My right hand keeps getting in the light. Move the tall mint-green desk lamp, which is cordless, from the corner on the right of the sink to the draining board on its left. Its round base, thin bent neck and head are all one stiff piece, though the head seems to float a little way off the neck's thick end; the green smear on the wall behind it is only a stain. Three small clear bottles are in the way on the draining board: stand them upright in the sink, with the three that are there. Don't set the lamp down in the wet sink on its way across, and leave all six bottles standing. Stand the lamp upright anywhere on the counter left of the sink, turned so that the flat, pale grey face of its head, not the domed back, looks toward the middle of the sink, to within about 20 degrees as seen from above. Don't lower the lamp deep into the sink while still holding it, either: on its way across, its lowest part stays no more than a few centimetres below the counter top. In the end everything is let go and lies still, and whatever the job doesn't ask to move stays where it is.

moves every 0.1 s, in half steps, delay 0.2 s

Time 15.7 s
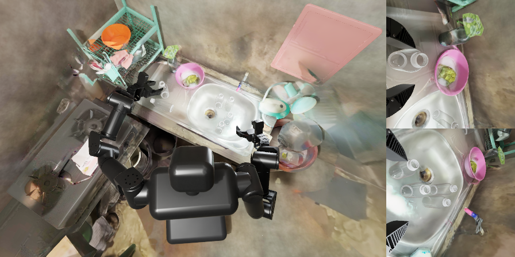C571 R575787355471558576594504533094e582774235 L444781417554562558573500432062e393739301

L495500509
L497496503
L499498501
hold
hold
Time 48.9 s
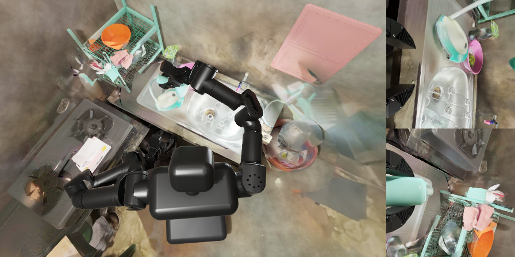C571 R454743402430566526522485596047e560711335 L460793342532551580593501462062e371735250

R494522500
R496520499
R497518500
R496516499
R496514499
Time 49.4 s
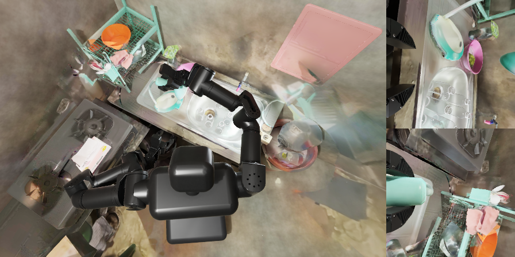C571 R452748402430566526522485596047e558714335 L460793342532551580593501462062e371735250

R497514500
R497512500
R497508500
R497504500
hold
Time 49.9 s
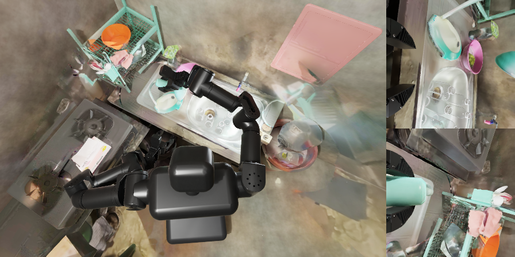C571 R452751401430566526522485597047e558715335 L460793342532551580593501462062e371735250

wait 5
R499504499
R500506500
R500508500
R500506500
R500504500500500500537
R500500500500500500537
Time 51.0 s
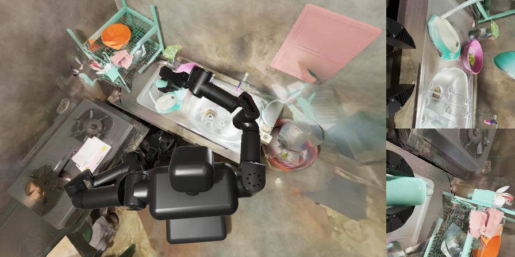C571 R452752402430566526522485596047e558716334 L460793342532551580593501462062e371735250

R501500499500500500534
R503506497499500499518
R503508497499500499505
R504506498
R517480494e518478501
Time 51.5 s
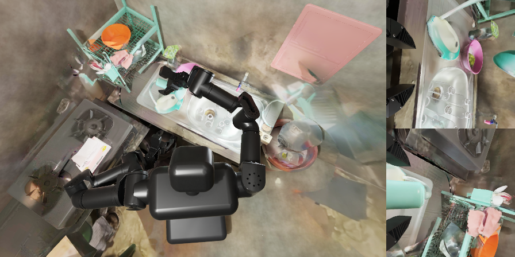C571 R451751402429566527522484596083e559715334 L460793342532551580593501462062e371735250

R528454487e531468501
R538420494
R538410488
R534414490
R529428492
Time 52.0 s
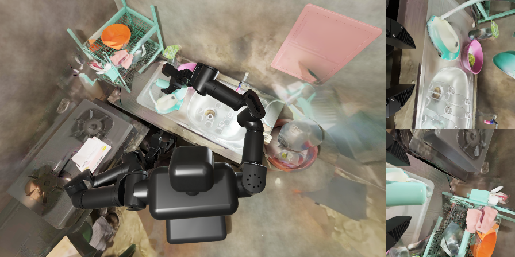C571 R456745400430567526522485597083e563711335 L460793342532551580593501462062e371735250

R515460495
R506484500
hold
hold
hold
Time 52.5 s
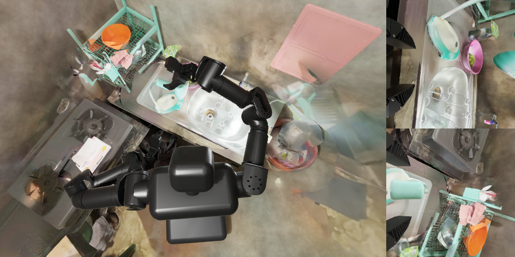C571 R461730398430566526522484596083e567704334 L460793342532551580593501462062e371735250

hold
hold
hold
hold
hold
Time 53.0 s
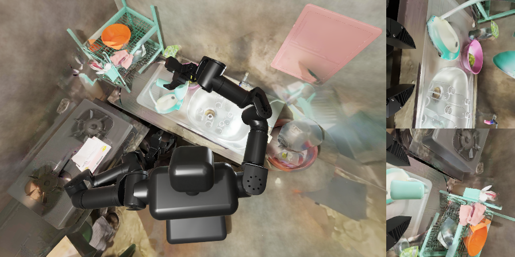C571 R461730398430566526522484596083e567704334 L460793342532551580593501462062e371735250

hold
hold
hold
hold
hold
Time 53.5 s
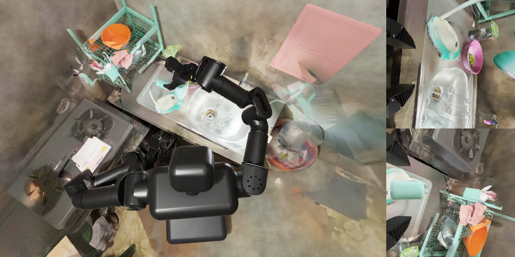C571 R461730398430566526522484596083e567704334 L460793342532551580593501462062e371735250

done
